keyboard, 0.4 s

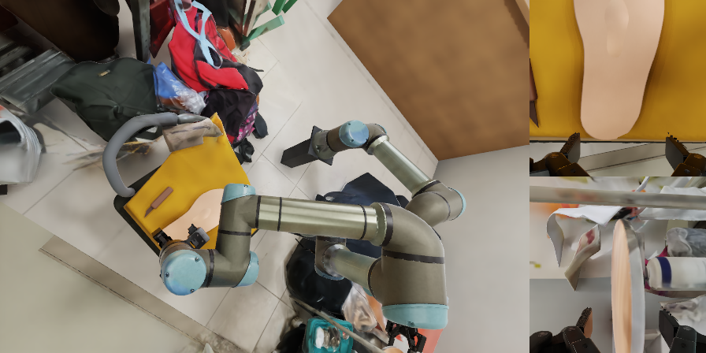R 890 642 -534, -45 11 -89, 5 99 9, 71. L 60 765 -108, 0 100 1, 65 1 -76, 88. Camera 1244, 43 89 15, 90 -44 0

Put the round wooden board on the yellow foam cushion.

R> a5 f3 s8 k4 j2 x1 L> a9 f1 w6
